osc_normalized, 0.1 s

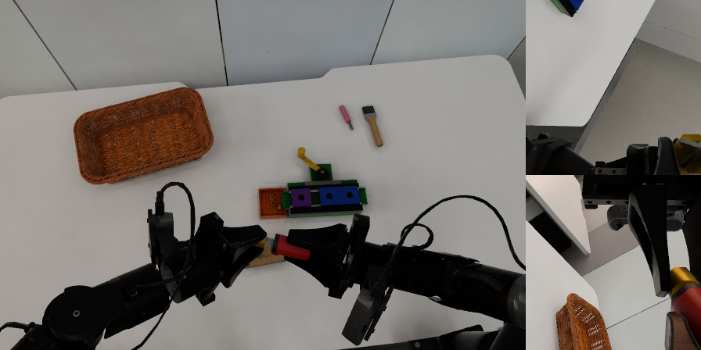R 183 -25 318, 38 92 -1, 47 -19 86, 26. L 199 30 322, 35 -84 -42, 50 -21 84, 20. Camera 76 34 846, 38 -6 -92, -14 -99 0

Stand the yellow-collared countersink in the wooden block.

[0.003, -0.001, 0.000, 0.000, 0.000, 0.000, 1.00, -0.001, 0.001, -0.003, 0.000, 0.000, 0.000, 1.00]
